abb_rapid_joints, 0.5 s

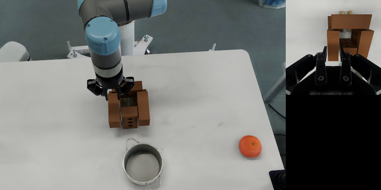R joints 131 -100 -106 -65 91 -167, 484 243 158, 0 0 -100, -47 88 0, 34. Camera 842 485 973, -43 -17 -88, -40 92 2
MoveAbsJ [130.6,-99.6,-105.6,-65.1,90.5,-167.0], vmax, fine, tool0;
g_MoveTo 33.8;

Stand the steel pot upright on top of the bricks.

MoveAbsJ [130.6,-99.7,-105.1,-65.4,90.4,-167.3], vmax, fine, tool0;
g_MoveTo 33.7;
